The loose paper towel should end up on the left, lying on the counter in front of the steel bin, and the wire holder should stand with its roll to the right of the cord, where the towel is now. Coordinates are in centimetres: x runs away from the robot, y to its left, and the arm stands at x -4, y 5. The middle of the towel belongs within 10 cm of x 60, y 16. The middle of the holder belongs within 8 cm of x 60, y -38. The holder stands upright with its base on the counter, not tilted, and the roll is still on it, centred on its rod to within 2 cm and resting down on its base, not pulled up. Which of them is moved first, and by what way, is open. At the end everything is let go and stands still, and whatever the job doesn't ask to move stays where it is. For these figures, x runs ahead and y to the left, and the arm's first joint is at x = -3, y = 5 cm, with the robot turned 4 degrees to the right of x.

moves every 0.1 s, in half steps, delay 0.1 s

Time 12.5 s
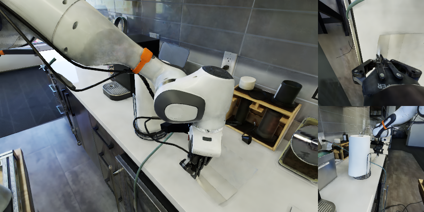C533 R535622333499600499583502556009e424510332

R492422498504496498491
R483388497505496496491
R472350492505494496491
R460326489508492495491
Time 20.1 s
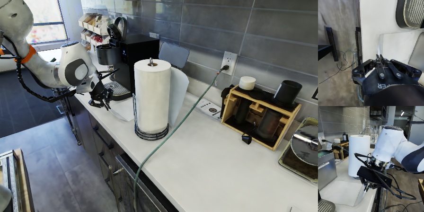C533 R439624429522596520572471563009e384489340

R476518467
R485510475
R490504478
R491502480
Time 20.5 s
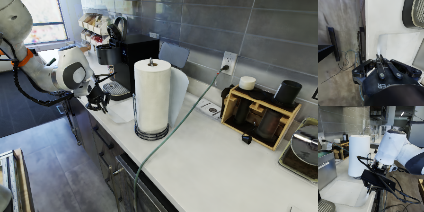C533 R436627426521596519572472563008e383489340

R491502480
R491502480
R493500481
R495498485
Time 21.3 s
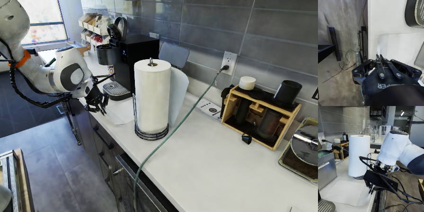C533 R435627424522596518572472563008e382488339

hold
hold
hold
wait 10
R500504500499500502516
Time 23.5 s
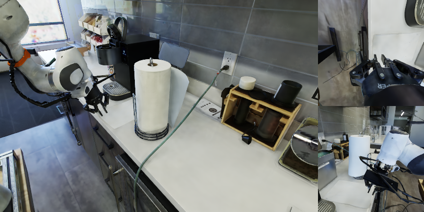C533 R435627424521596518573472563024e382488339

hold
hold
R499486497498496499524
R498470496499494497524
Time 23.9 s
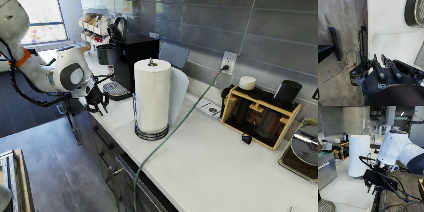C533 R435627424521596518573472563025e382488339

R497436493497488493522
R498404487495484490513
R510366476494482487500
R521340466495482485500
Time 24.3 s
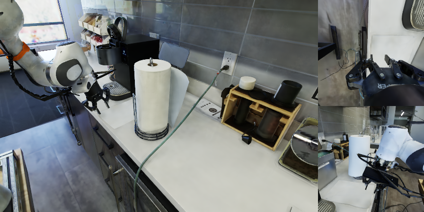C533 R436621424520596518569473568049e377487336

R526342462491468480528
R529356459488456474528
R534370460484446472526
R539378458483442471516
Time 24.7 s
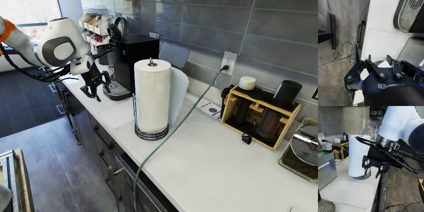C533 R441600421526595517553471580065e364484326

R549372457483438471507
R557364457482438468500
R560358455482438468500
R562356456482438468500
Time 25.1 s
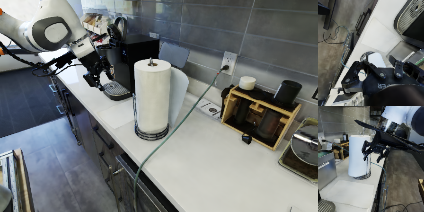C533 R449583416534592518522473594076e357484318

R561364457482436468500
R559372461479436469500
R557388464479436469500
R555400468479436469500
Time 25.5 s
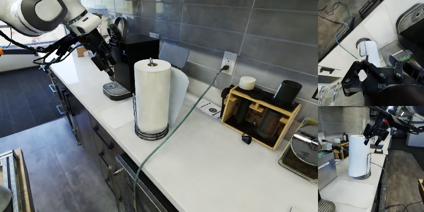C533 R458565412541588522491480598076e353485312

R574402468483446473500
R592400465487458478500
R605418470489466484500
R610438478490470485500
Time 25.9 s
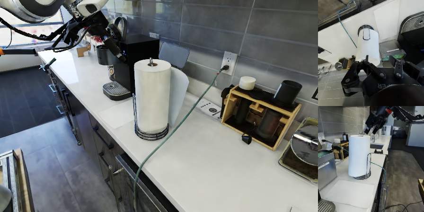C533 R471549406547584527460493591076e355485307

R598464492492474490500
R586480501494478491500
R565488509496484495500
R549488511499488495500
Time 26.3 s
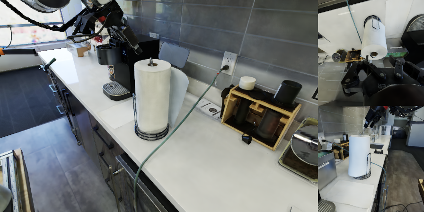C533 R484543402548583529448500586076e360484309

R530490512502492497500
R519490511502494497500
R511492509
R508492507
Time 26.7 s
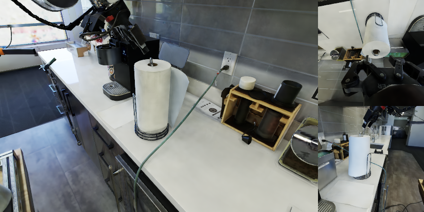C533 R488542402548583529445502583076e364484311

R508492507
R509492505
R507494504
R507496504
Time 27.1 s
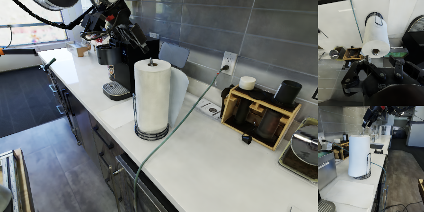C533 R489542403548583530444502583076e364484311

R505498503
hold
hold
hold
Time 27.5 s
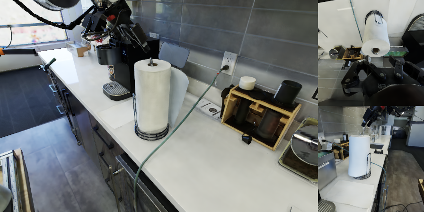C533 R489541403548582531444501583076e365484310

hold
hold
R505510503500512500492
R511520509500524500492
R519532514500538500493
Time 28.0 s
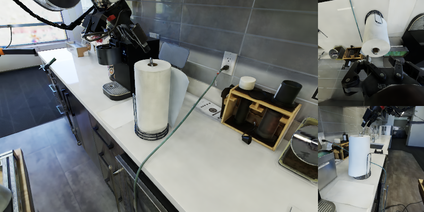C533 R490542403548582530446501584071e365484311

R524542519501548498500
R535550519501548498500
R542558519501544498500
R547552512501530498500
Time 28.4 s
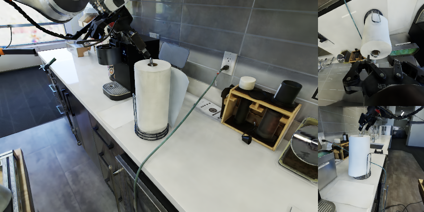C533 R492548407553582521463501593068e367484317

R545546506501520498500
R537530501501512498500
R527518498501508498500
R515506498501506498500
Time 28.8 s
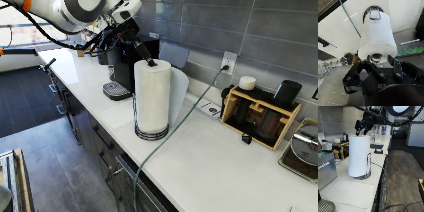C533 R497555409554582517470500596068e372484322

R509498496
R505498496499506497460
R503498495501506498460
R504500493498506499460
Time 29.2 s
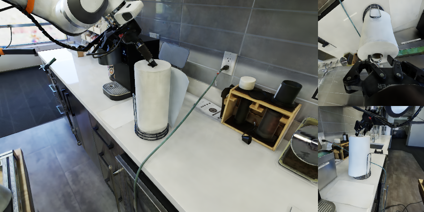C533 R498555409555582517471500596061e373484323

R502504492500504500460
R500506493500504500460
R497508493499504502463
R495510497499502502468
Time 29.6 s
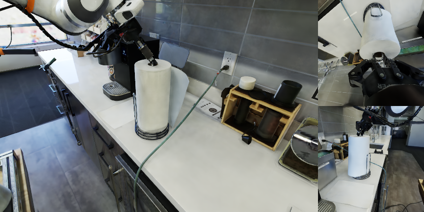C533 R499554408556581517472500596032e373484323

R495510497497502501468
R495510497497502501468
R495510497
R496510495
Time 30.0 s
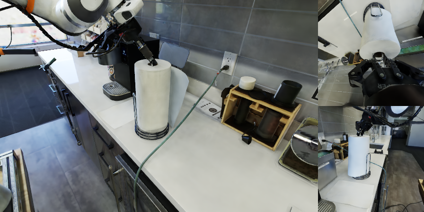C533 R499554409556581516473500596032e373484324

R496510495
R496510495
R496492495
R496474495
R494436491
R490398489
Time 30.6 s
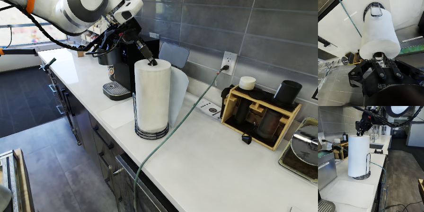C533 R499554409556581515473500596032e373484323

R487358483
R483322478
R484346481504494498490
R481352474504494498490
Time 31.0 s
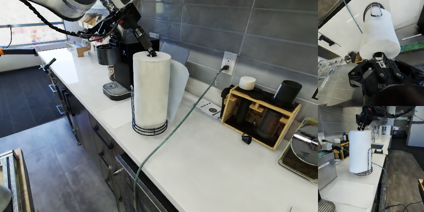C533 R498543406555582512475502597032e371484322

R478364468504494498490
R482392475503494499490
R487416483503494499490
R492438490503494499490
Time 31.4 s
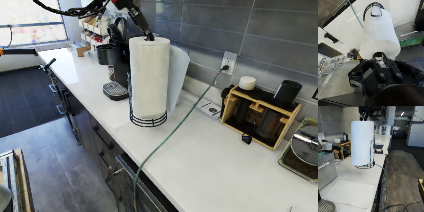C533 R496531403556582512476502597032e367484319

R493452496504494500490
R495456497505494499490
R495454497505492499490
R495458497504494498490
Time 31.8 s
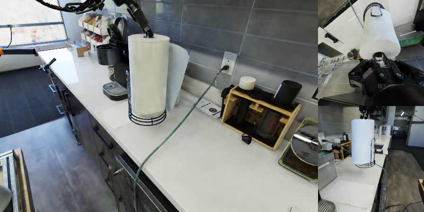C533 R496528402555582513475501597032e367484318

R495468497
R494482499
R495496501
R498506503
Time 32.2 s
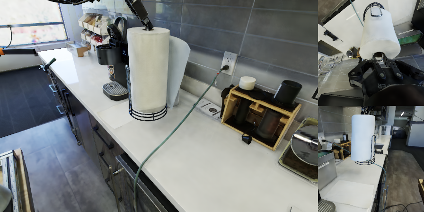C533 R495522402556581515473500596032e366484317

R501508503
R503508502
R504508500
R504508500
R503506502
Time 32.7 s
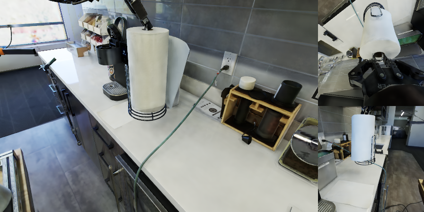C533 R495523402555582516473500596032e366484317

R502504501
hold
hold
hold
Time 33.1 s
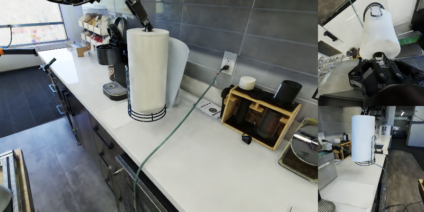C533 R495523402555582515473501596032e366484317

hold
R508496491
R513494482
R526488462
R536482445
R551478423
R562474409
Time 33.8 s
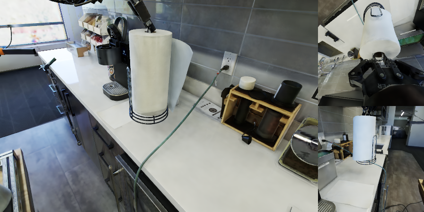C533 R498523397555582515474500596032e366484316

R578474398
R592476392
R601482391
R611488394
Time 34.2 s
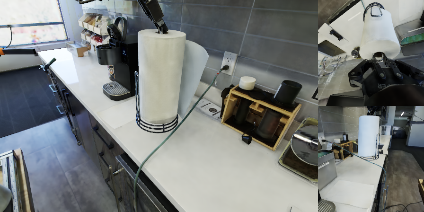C533 R508521381555582515474500596032e368484315

R620494400
R625496403
R629502407
R632506410
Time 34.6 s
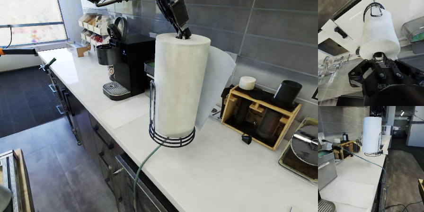C533 R522522364554582516473499596032e374484316

R636520414
R639530418
R635552428
R631570435
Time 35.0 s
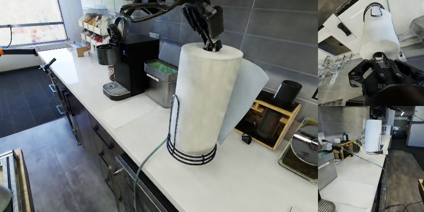C533 R538526350554582517473498596032e385486322

R608588453
R585600468
R557594483
R535584493
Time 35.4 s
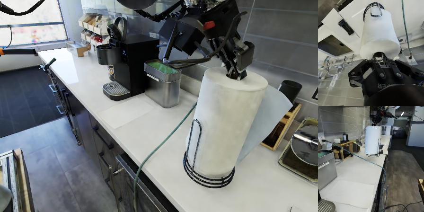C533 R552540342554582515473500596032e397491327

R518568497
R508556498
R502542497
R502532497
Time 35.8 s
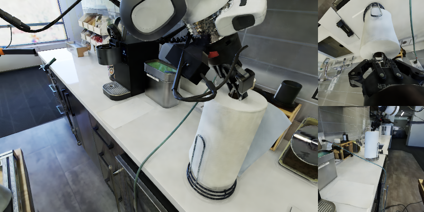C533 R555552342555583514473501596032e401493329

R502522497
R502516497
R499518497
R499520497
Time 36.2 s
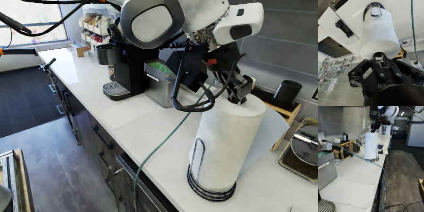C533 R555554342555582515473501596032e401493329

R499520497
R498518496
R498518496
R498518496
R498518496
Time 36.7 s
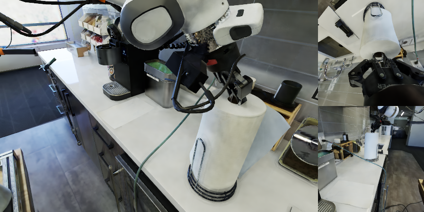C533 R555554342556582515473501596032e401493329

R497518498
R495518497
R494518499
R493518500
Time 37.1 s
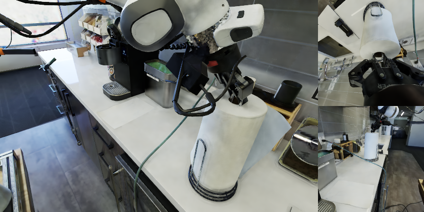C533 R556555341557581516473500596032e402493329

R493518500
R493518500498500503534
R493518500498500503534
R493518500498500503534
